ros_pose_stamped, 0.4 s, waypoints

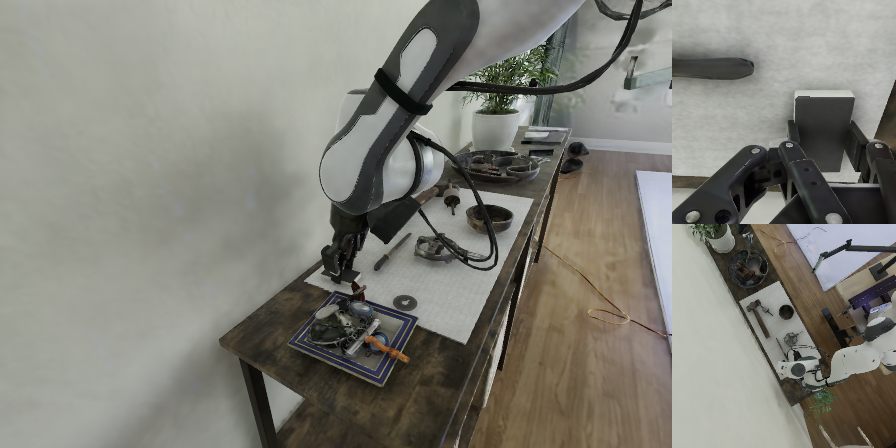R 700 -42 18, 20 0 -98, 0 100 0, 37. Camera 384 427 408, 50 -74 -45, -84 -53 -7
pose: {position: {x: 0.6996, y: -0.0419, z: 0.0177}, orientation: {x: -0.001, y: 0.995, z: 0.001, w: 0.103}}
gripper: {position: 0.0375}

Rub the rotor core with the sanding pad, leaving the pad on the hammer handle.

pose: {position: {x: 0.6960, y: -0.0524, z: 0.0752}, orientation: {x: 0.058, y: 0.991, z: -0.007, w: 0.117}}
gripper: {position: 0.0000}
